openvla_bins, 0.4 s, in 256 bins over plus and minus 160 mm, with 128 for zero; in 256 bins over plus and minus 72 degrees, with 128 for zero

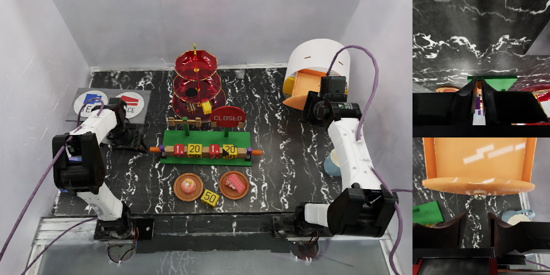R 363 -63 889, 21 -15 97, 96 25 -17, 44. L -246 46 1015, 11 49 87, 2 -87 49, 5. Camera 940, -2 -51 -86

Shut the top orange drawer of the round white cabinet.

127 128 127 128 128 128 115 128 128 128 128 128 128 11
